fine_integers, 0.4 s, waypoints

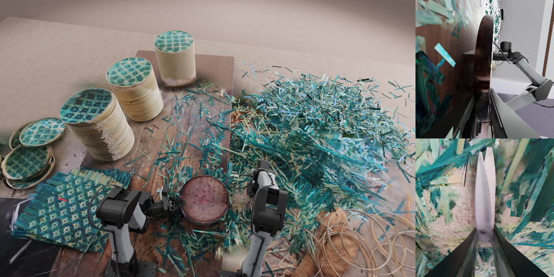R 392 -282 16, -1 2 -100, 2 -100 -2, 26. L 281 64 109, 36 -92 -17, 8 -15 99, 21. Camera -28 -87 1111, 56 6 -82, 11 -99 0
39160,-28212,1618,-31234,-299,80,2612,28051,6382,10880,17169,3372,2604,2139

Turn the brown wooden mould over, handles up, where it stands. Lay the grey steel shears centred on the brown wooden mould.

39220,-28215,4942,-31235,-162,72,0,28091,6301,13352,16898,3219,2617,0
